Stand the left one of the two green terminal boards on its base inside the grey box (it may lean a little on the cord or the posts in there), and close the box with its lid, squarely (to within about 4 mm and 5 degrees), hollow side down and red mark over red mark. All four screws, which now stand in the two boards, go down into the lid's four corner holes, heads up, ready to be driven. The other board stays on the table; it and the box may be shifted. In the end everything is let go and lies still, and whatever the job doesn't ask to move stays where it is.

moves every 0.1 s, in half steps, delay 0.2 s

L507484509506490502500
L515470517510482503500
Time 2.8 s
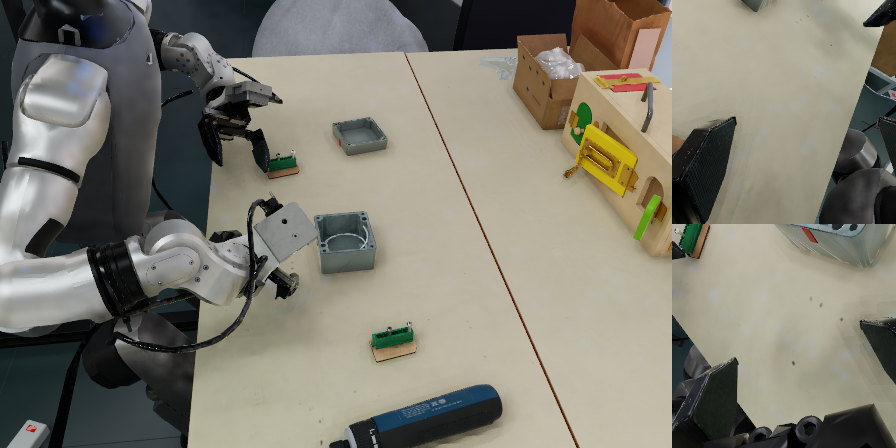C540 R477634398519562576581535452080e428600350 L465631444533541415430450449080e408603493

L526458532516472505476
L533460543519466508476
L538470551521464508488
L540480555521464508500
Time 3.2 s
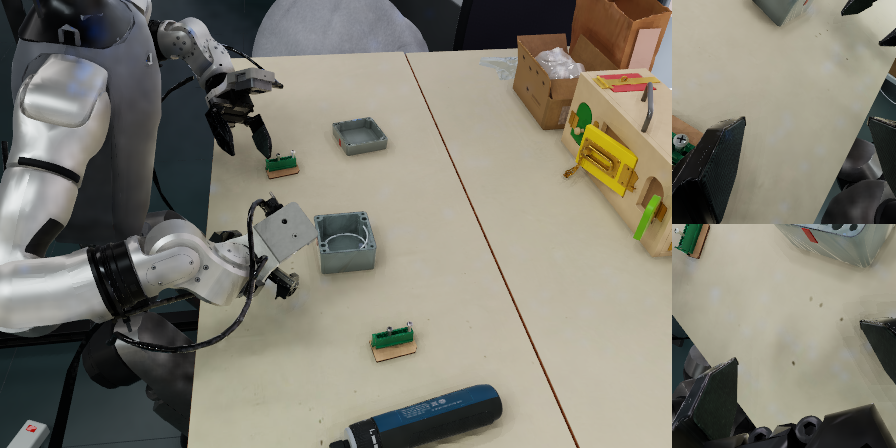C540 R477634398519562576581535452080e428600350 L469626448543548423439453437063e408602494

L543488562521464510500e528476524
L547492564521462510500e530468528
L549494564519460510500
L553492562518460505500
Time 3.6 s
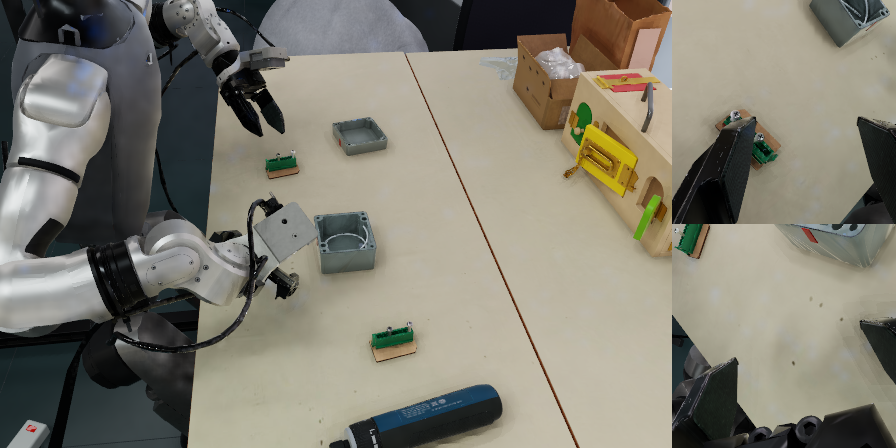C540 R477634398519562576581535452080e428600350 L476623458555560442457461419057e413600497

L551498562519460508500
L551500564519460508500
L549504564519460508500
L549508566519458508500
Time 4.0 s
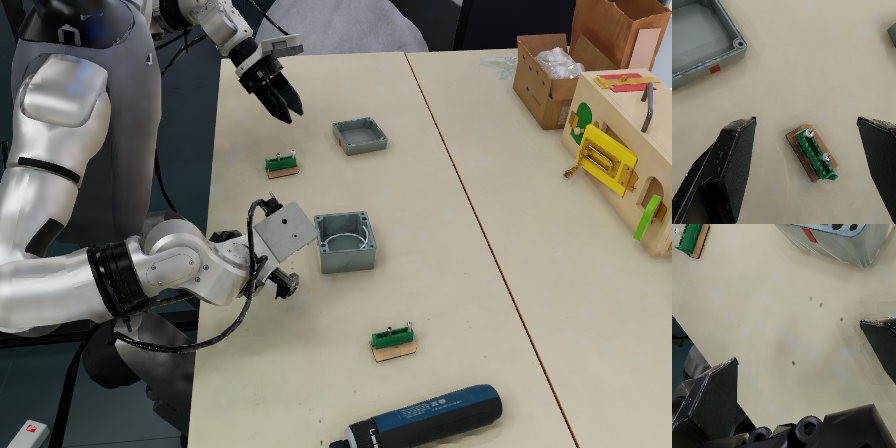C540 R477634398519562576581535452080e428600350 L485623469563569465478472406057e419595502

L549512568521458508500
L549514564519460508500
L533508545513472507500
L523510540511476509500
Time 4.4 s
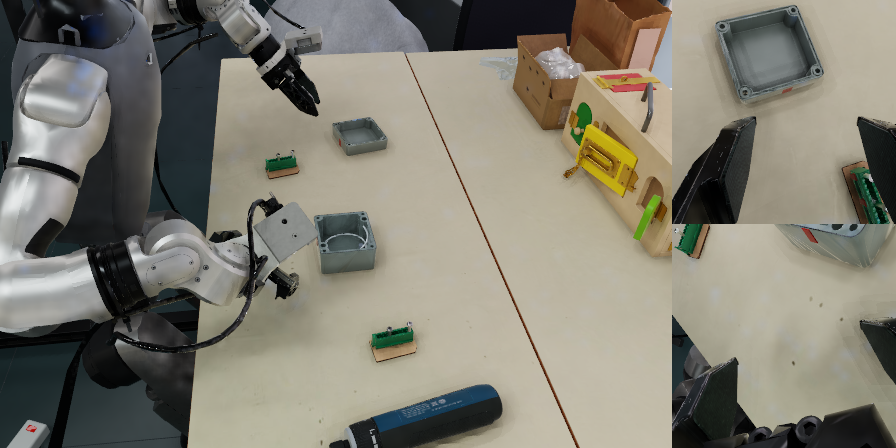C540 R477634398519562576581535452080e428600350 L494624480566574489501484401057e426592503

L521506540513478507500
L525502538514478505500
L521502534512482505500
L514500523508488503500
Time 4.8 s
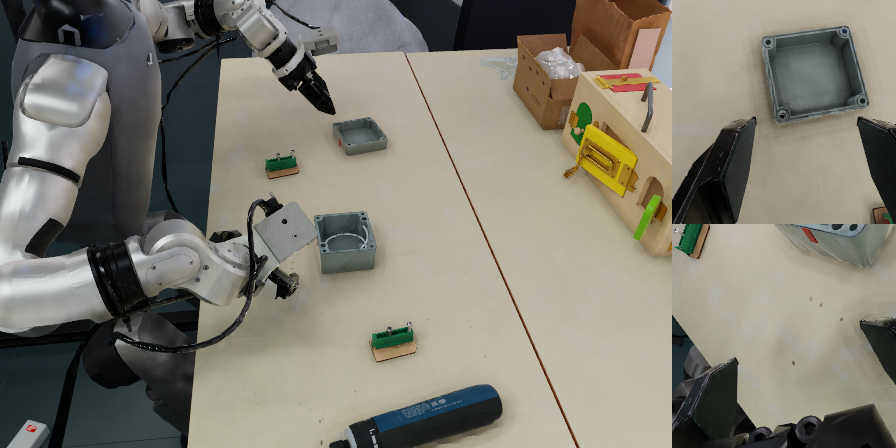C540 R477634398519562576581535452080e428600350 L498627486565576503516491402057e432598501

L512498521506490500500
L515496519506490498500
L519494520506490498500e519512489
L519494520506490498500e519514487
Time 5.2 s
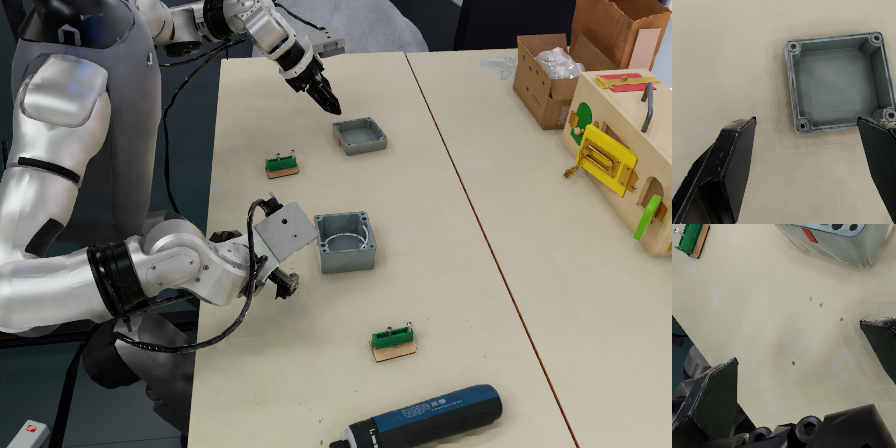C540 R477634398519562576581535452080e428600350 L500628489561578511522496403057e435599499

L516494523508490499500
L516490525508488497500
L513490517506492496500
L509490511504496496500
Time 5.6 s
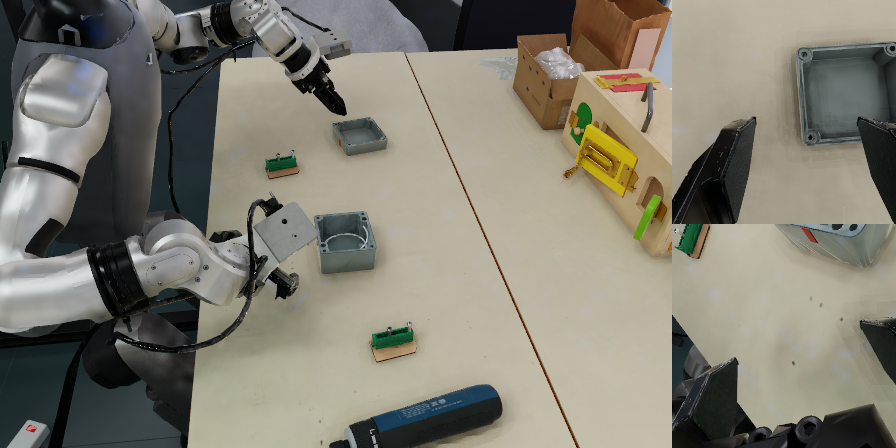C540 R477634398519562576581535452080e428600350 L502629491559579515527498404057e437601498

L507488509
L508486507
L508486507
L508488505
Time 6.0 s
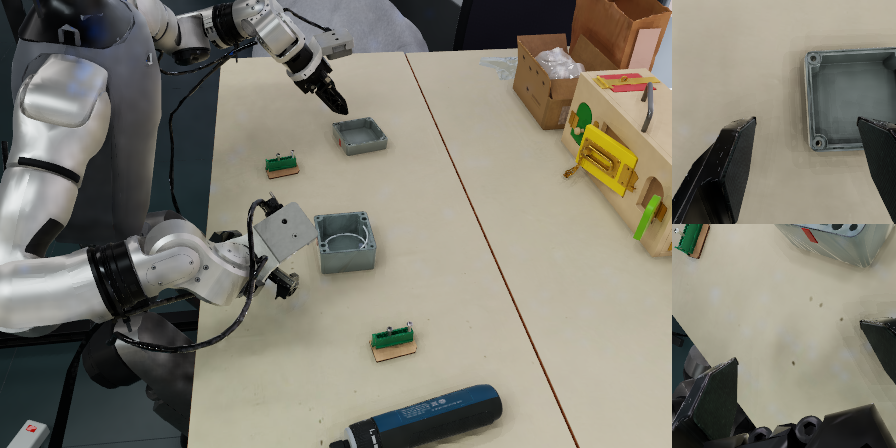C540 R477634398519562576581535452080e428600350 L502630492559579518529500404057e438601498

L508488505
L506490504
L504494504
hold
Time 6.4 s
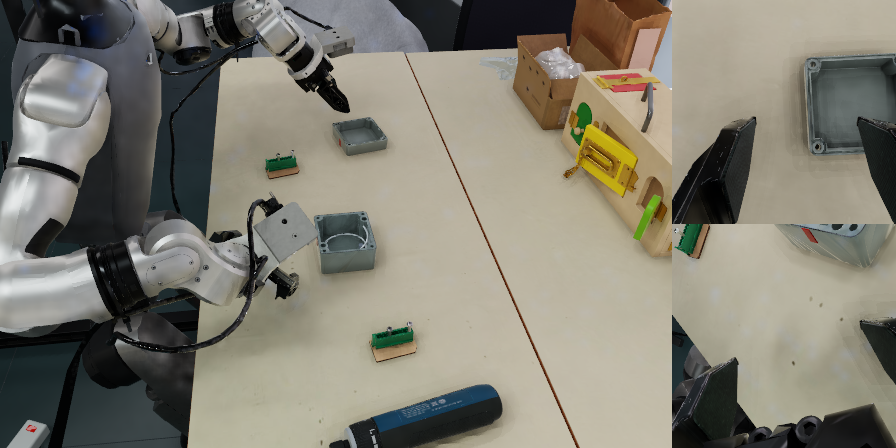C540 R477634398519562576581535452080e428600350 L503629492560578518529500404057e438601498

hold
hold
hold
hold
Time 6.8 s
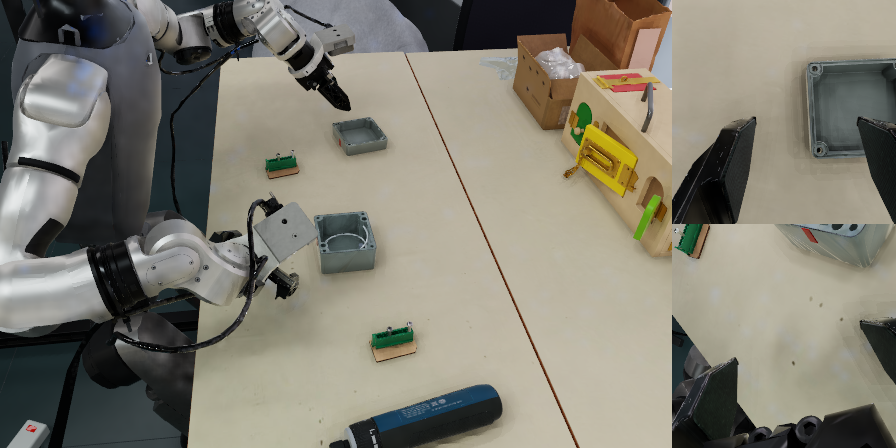C540 R477634398519562576581535452080e428600350 L503628492560578519529500404057e439601497

L508518497500498500465
L516538495498494500465
L521552494500494502480
L521554494500494502500
L518548497
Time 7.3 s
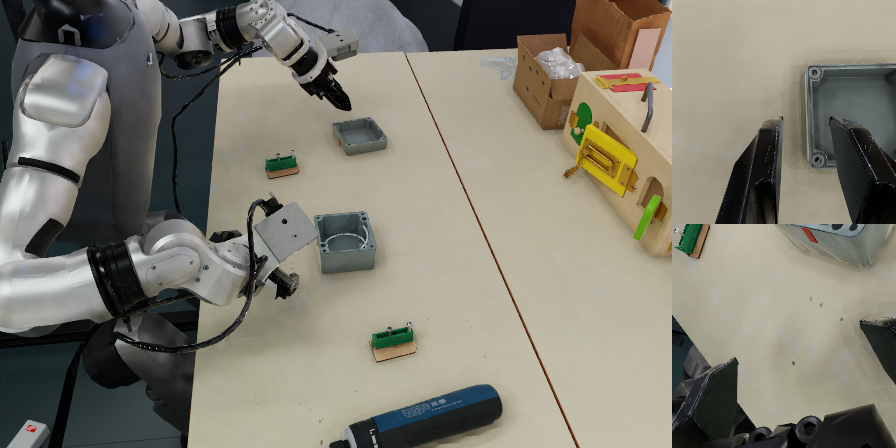C540 R477634398519562576581535452080e428600350 L505632492560577520532500405024e439602496

L514544499
L508528501
L504514496
L500506494500502500477
